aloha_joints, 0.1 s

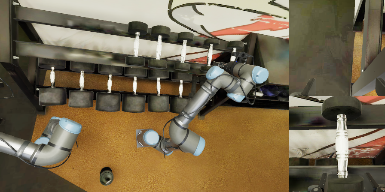R joints -124 -95 -42 -101 109 -25, 425 -729 748, 61 -3 -79, -6 -100 -1, 57. L joints -24 -66 -103 -89 65 61, 376 611 461, 48 -2 -88, 2 -100 4, 88. Camera -2 -9 1530, 26 -25 -93, -8 -97 24
[-0.425, -1.154, -1.806, -1.547, 1.134, 1.062, 1.00, -2.157, -1.653, -0.740, -1.761, 1.896, -0.437, 0.65]

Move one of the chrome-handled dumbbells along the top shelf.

[-0.425, -1.154, -1.806, -1.547, 1.134, 1.062, 1.00, -2.101, -1.680, -0.730, -1.695, 1.859, -0.371, 0.66]
